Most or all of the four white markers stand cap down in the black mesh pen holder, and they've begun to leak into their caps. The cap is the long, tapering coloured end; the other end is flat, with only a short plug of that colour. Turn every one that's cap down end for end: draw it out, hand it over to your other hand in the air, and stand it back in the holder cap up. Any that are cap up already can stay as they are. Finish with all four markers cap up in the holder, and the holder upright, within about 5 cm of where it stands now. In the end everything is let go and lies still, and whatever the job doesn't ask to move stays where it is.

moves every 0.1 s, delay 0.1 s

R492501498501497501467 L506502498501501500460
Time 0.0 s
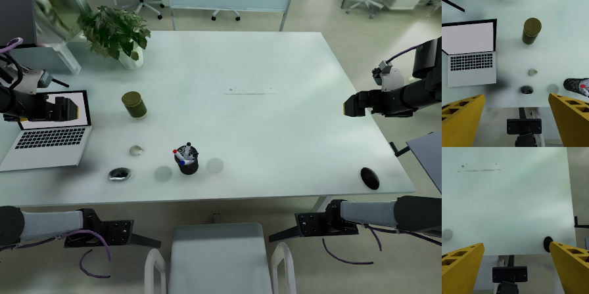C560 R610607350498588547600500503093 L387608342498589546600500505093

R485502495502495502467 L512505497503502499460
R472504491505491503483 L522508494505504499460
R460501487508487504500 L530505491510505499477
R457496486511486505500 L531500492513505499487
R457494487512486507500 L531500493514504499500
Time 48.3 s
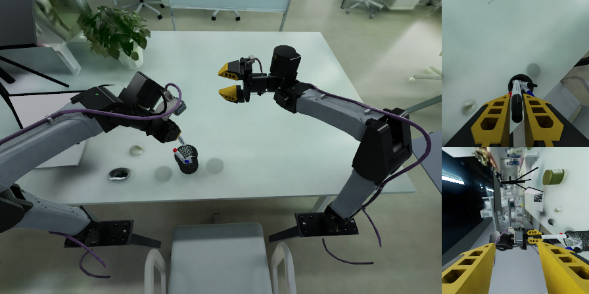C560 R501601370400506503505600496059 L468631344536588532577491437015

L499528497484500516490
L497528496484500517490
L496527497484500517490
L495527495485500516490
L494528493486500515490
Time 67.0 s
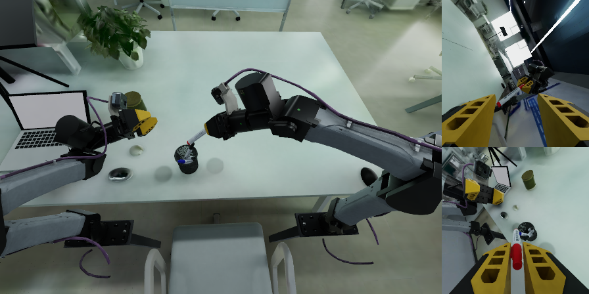C560 R493612336426562525558542570013 L452610344592486537503410457059

R513514494498502483490 L492504491
R513513496498502485490 L493504492
R512511498498502489490 L493505493
R510509499498501493490 L494505493
R510507499498501495490 L496505493
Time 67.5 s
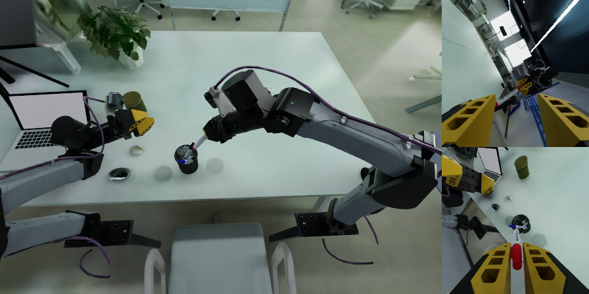C560 R494615335434571525564534569013 L451610344592485536503410456059

R508504499498501497490 L496506493
R506503500 L496506494
R505502500 L496505494
R504500501 L497503495
R502500501 L498500496
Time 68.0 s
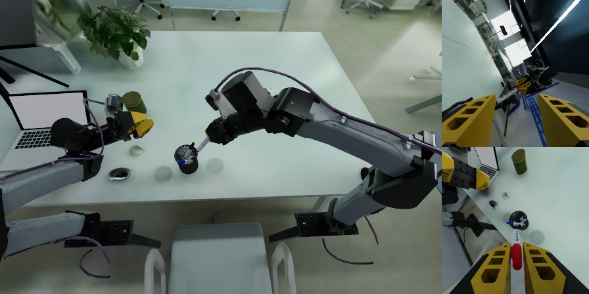C560 R495616334437573524565533569013 L450611342592486536502409458059

R502499500 L499500498
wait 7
R498500503
R494501506499501501490
R487504515497503501490
R480507524495505500490
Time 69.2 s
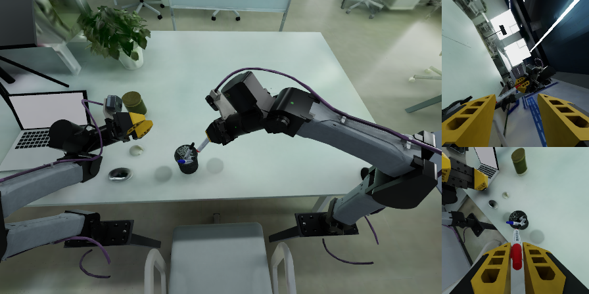C560 R495616334437573525565533568013 L450611342592485536502409458059

R475514528494506500490
R476523526493505499490
R481531514494503498490
R483532507495502499490
R486526503497501500490
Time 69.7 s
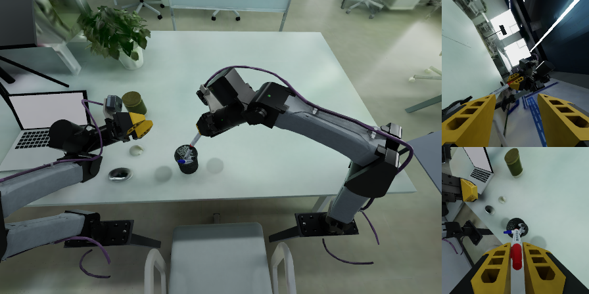C560 R488622342440576525570535562013 L450611342592485536502409458059

R486524502
R487520502
R488517503
R490514503
R491514502
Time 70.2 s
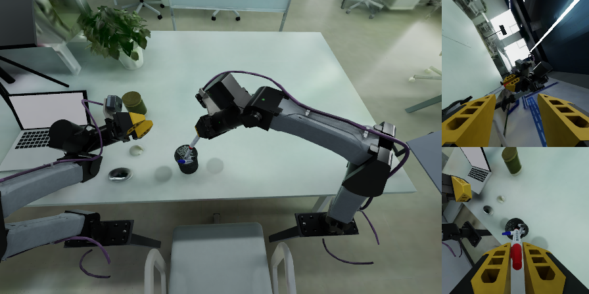C560 R487624343439575525570536561012 L450611342592485536502409458059

R491514502
R491514502
R489513503
R488510503500501499490
R487517500499501496490
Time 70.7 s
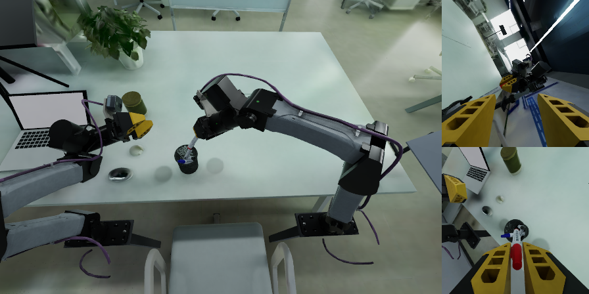C560 R485630344441577524571536560012 L450611342592485536502409458059

R485523497498500494490
R483527496498500493490
R485530497498501492490
R486530498498501491490
R486528499498502492490
